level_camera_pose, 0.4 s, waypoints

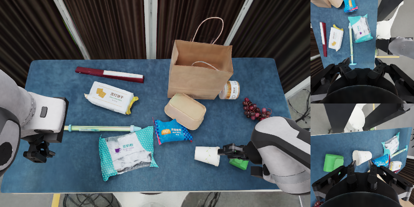R 261 753 127, -49 87 10, -85 -50 16, 43. L -264 553 138, -2 100 0, -1 0 -100, 85. Camera 869, 1 92 39, 100 -1 0
R565688282451587510415450516043 L434638284498600500499500400085

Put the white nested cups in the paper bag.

R559700283451587509415450516043
